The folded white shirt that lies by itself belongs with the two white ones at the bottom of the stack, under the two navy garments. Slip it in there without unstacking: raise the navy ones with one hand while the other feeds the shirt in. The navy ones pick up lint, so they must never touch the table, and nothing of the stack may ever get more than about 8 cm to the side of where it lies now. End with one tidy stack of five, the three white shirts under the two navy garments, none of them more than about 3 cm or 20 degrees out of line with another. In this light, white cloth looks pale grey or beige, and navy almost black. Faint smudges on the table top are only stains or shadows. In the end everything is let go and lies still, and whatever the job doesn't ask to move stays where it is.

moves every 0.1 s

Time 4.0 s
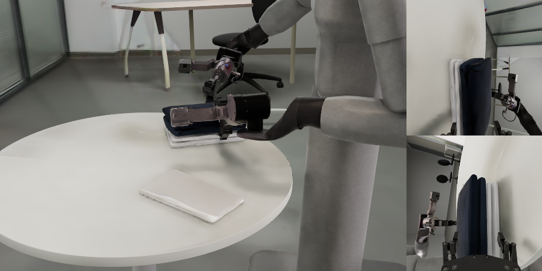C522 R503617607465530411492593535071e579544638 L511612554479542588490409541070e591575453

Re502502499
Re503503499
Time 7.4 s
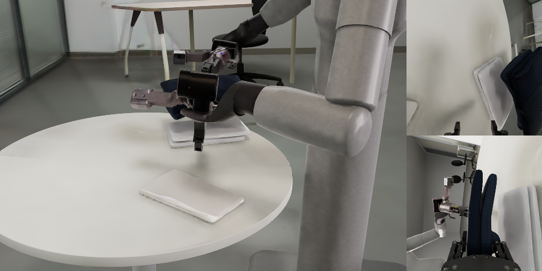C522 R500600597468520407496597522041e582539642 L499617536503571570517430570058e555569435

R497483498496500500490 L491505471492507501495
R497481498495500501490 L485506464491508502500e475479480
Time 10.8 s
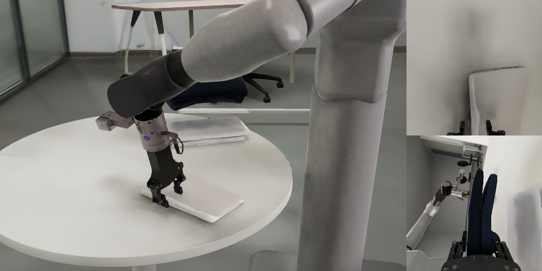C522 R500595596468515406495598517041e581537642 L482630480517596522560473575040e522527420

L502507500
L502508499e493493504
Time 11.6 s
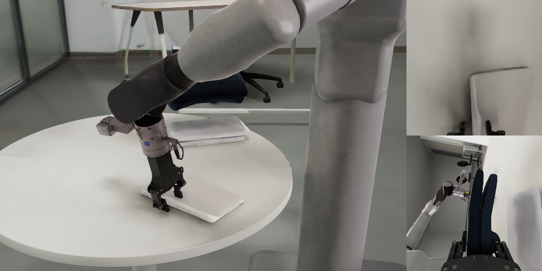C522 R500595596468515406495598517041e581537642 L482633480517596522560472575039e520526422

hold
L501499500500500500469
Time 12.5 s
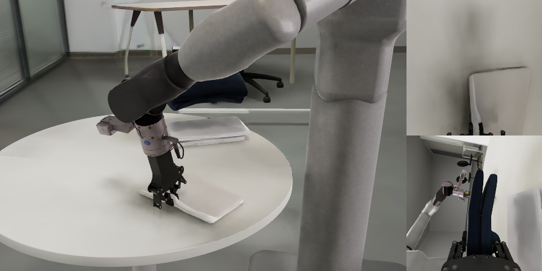C522 R500595596468515406495598517041e581537642 L483631480517596524559471575009e521525421

L502483504513490498491
L503476503515487497491e517487480
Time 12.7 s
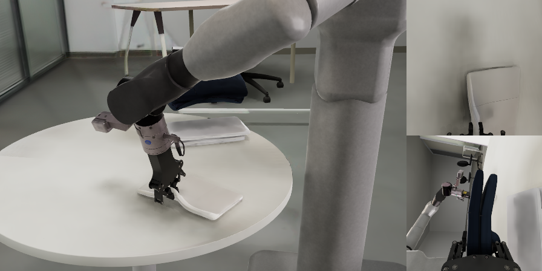C522 R500595596468515406495598517041e581537642 L483627482517592535552462576009e524523417

L506472505516487497491e518486480
L510469509515488498491
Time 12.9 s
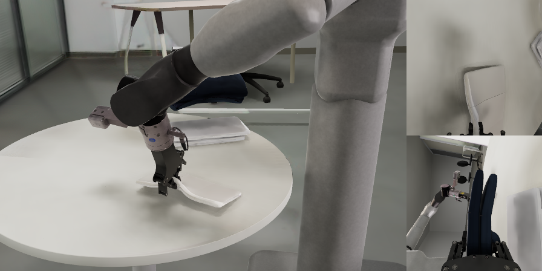C522 R500595596468515406495598517041e581537642 L485621483515587547544452576009e528521413

L515468512515488497491
L522467519515488497491
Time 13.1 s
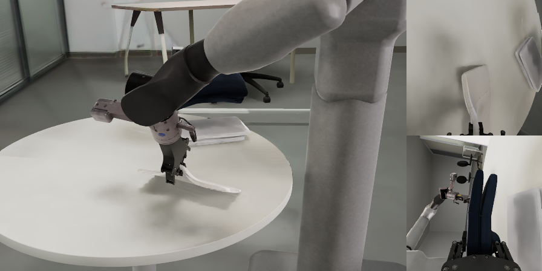C522 R500595596468515406495598517041e581537642 L488614486513581557535442574009e533518408

L527468522515488497491
L533470526515489497491
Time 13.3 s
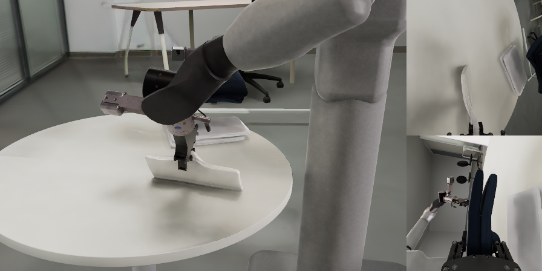C522 R500595596468515406495598517041e581537642 L494608491509574567528433569009e539516404

L535472528515488497491
L533475526516488497491
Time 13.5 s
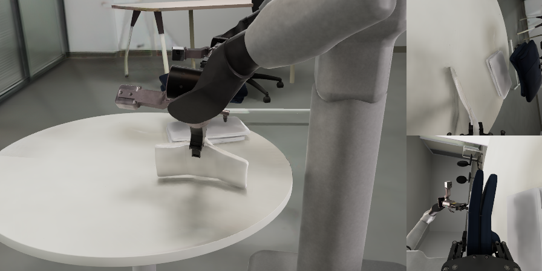C522 R500595596468515406495598517041e581537642 L500602497503565576520426564009e545514401

L532477524516489497491
L520488513509493497491
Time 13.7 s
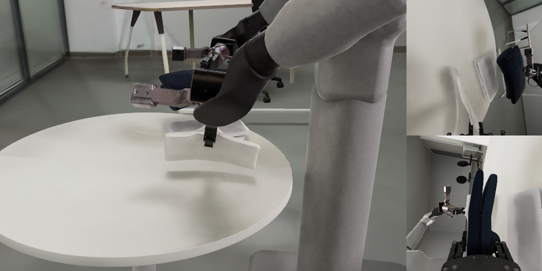C522 R500595596468515406495598517041e581537642 L505598501499558582514419557009e549513400

L509497504502498498491
hold
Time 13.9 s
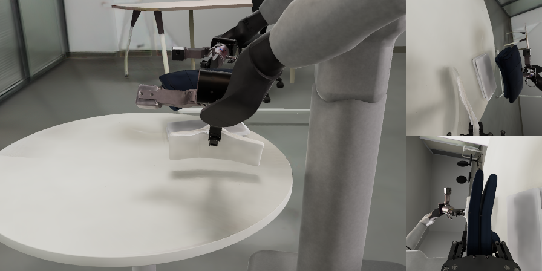C522 R500595596468515406495598517041e581537642 L507597501499557582513419557009e550513399

hold
hold
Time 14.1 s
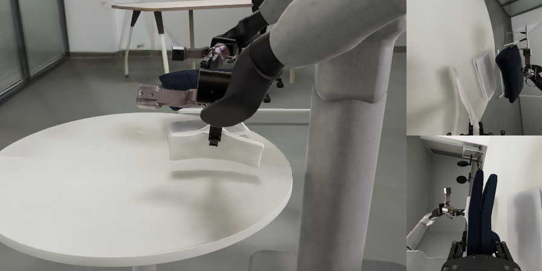C522 R500595596468515406495598517041e581537642 L507597501499557582513419557009e550513399

hold
L503499509503498500491
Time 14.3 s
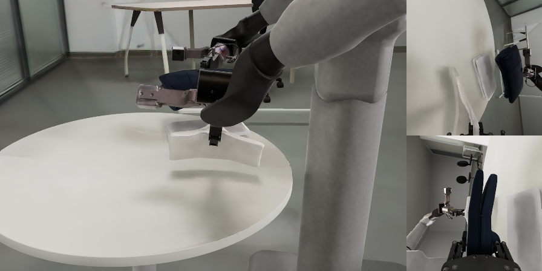C522 R500595596468515406495598517041e581537642 L506597502498557582513419557009e550513399

L505499517506496499491
L511501527509495497491
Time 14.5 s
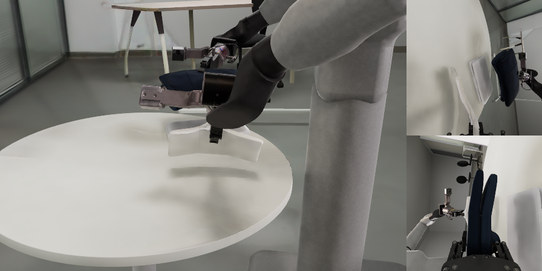C522 R500595596468515406495598517041e581537642 L507597506495553585510416553009e549514400

L512501534510493497491
L513501531509494497491
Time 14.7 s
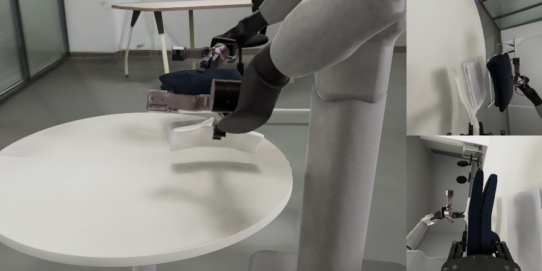C522 R500595596468515406495598517041e581537642 L508597512491547588506412547009e546516401

L514501531510494497491
L513501534511492497491
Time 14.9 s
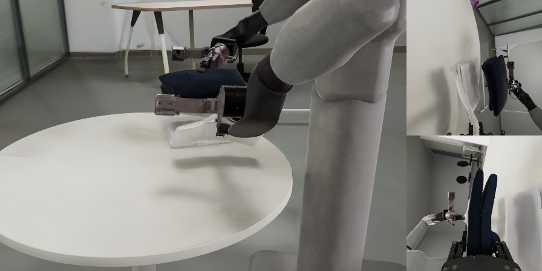C522 R500595596468515406495598517041e581537642 L509597517487542590503410543009e545518402

L515501533510494497491
L514501533509495497491
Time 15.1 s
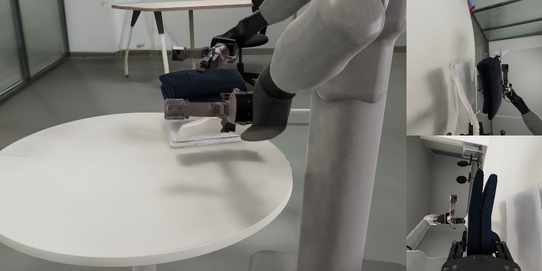C522 R500595596468515406495598517041e581537642 L512597525482534592499406535009e541524405

L510501536509494497491
L510501534508495497491e494532515
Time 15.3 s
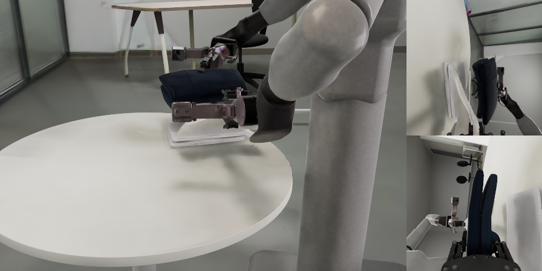C522 R500595596468515406495598517041e581537642 L514596532478529593496404529009e539529408

L504504533505498498491e495531516
L496505534
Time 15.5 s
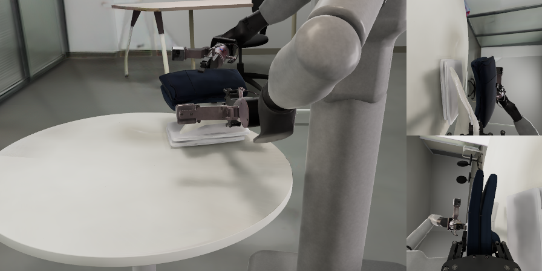C522 R500595596468515406495598517041e581537642 L514598538477527594494404526009e538535411

L493503536501499500491
L493507534499499500491
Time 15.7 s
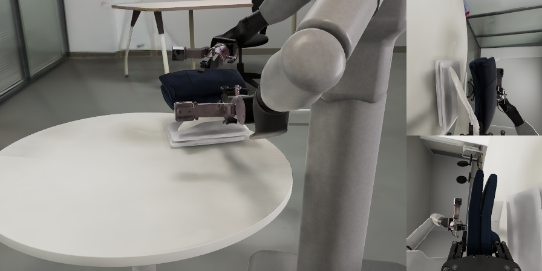C522 R500595596468515406495598517041e581537642 L513599545477527593493404527009e535540416

L493514533497500499491
L493514528497500499491e497524521
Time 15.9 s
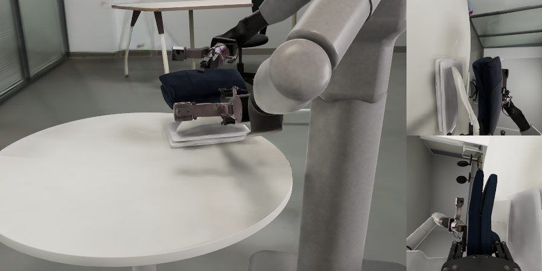C522 R500595596468515406495598517041e581537642 L512602552477530593492405529009e533544421

L492516526495500499491e499523520
L494523524492500497491
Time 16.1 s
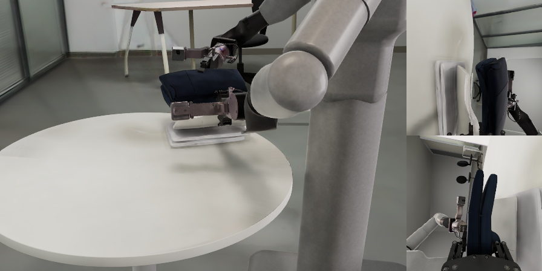C522 R500595596468515406495598517041e581537642 L511606556477535591491406534009e532548425

L496519520493501498491
L494521518490500498491
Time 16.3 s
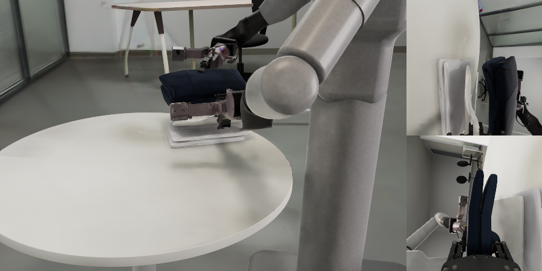C522 R500595596468515406495598517041e581537642 L510610560478541588489409540009e531551429

L493529517486500497491e497518525
L497517513492501498491e504516516
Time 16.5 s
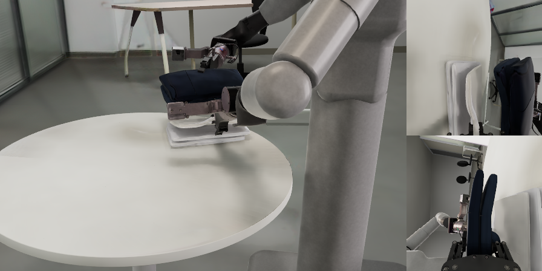C522 R500595596468515406495598517041e581537642 L509615563479549585488413548009e530554433

L498513508495500498491
L498519506492499498491
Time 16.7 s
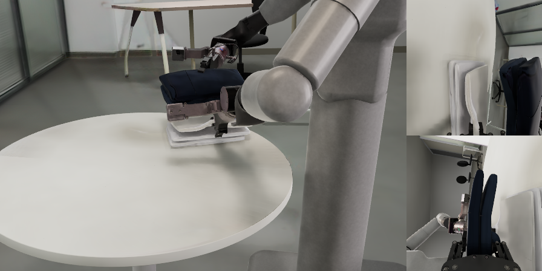C522 R500595596468515406495598517041e581537642 L509619564480553582487415552009e530556436

L498514506494500499514
L499506504e505508506
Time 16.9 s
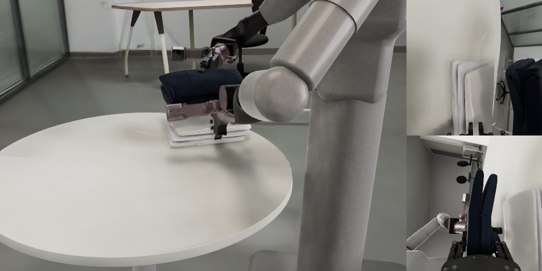C522 R500595596468515406495598517041e581537642 L508621565480556580487417554014e530557438

L500504501498500500515e509508501
L501503500499499499507
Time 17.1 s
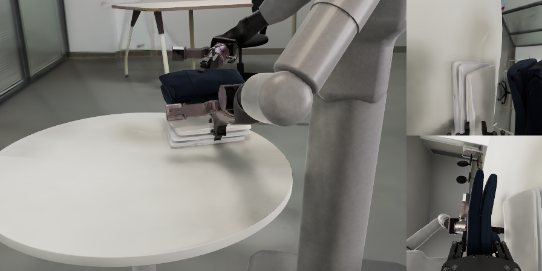C522 R500595596468515406495598517041e581537642 L508621565480557580486418555023e532558438

L503498495
L504495489
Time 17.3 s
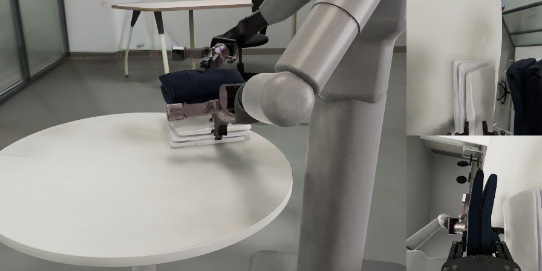C522 R500595596468515406495598517041e581537642 L509620564480557580486418555025e532558436

L506487478500500500511
L508481471500500500511e515489470
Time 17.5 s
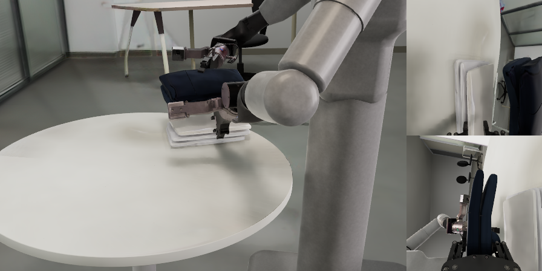C522 R500595596468515406495598517041e581537642 L510617560480557580486418555032e534555432

L508475466499500500530e518485465
L510472465500500499525
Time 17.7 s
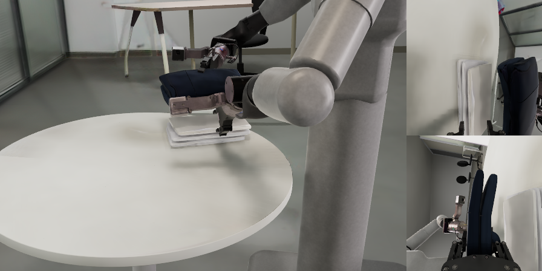C522 R500595596468515406495598517041e581537642 L511612553480557580486418555049e537552425

L508476473500500500526
L506484481500500500514
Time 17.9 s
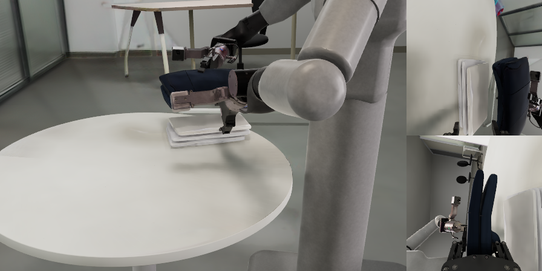C522 R500595596468515406495598517041e581537642 L513607548480557580486418555065e539548419

L503493491500500500508
L501499497
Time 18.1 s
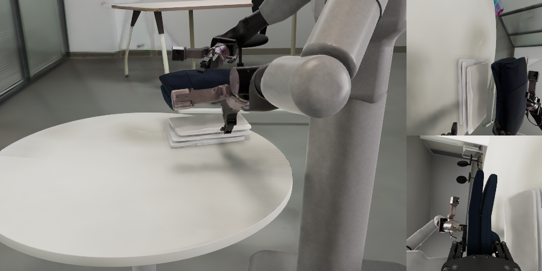C522 R500595596468515406495598517041e581537642 L513606546480557580486418555069e539547418

hold
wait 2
R501506498501501500490
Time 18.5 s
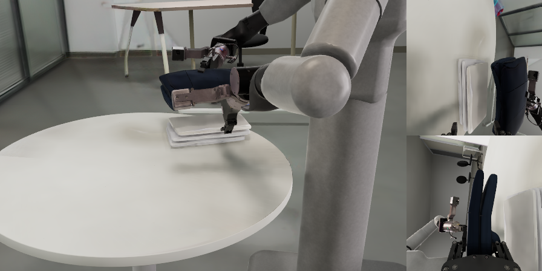C522 R499596596468515407495598518041e581537642 L513606546480557580486418555069e539547418

R502512495502501500490
R505522491504500500490
